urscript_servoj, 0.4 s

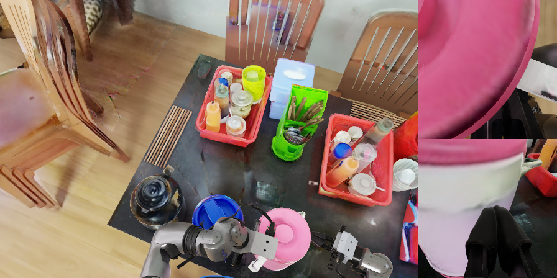R joints 13 -69 -10 15 60 -26 80, 211 -243 198, 43 87 -23, 90 -43 9, 0. L joints -75 11 -51 -24 -8 85 -63, 166 -108 196, -15 -55 -82, -95 32 -4, 0. Camera 59 16 1079, 44 2 -90, 3 -100 -1
servoj([0.2356, -1.2112, -0.1703, 0.2668, 1.0469, -0.4531, 1.3987]) # right
rq_move(255) # right
servoj([-1.3042, 0.2005, -0.8945, -0.4218, -0.1428, 1.4844, -1.0998]) # left
rq_move(255) # left

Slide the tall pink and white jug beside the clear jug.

servoj([0.1615, -1.2363, -0.0898, 0.2758, 1.0470, -0.4305, 1.4282]) # right
servoj([-1.2394, 0.1661, -0.8757, -0.5021, -0.0887, 1.4543, -1.0123]) # left
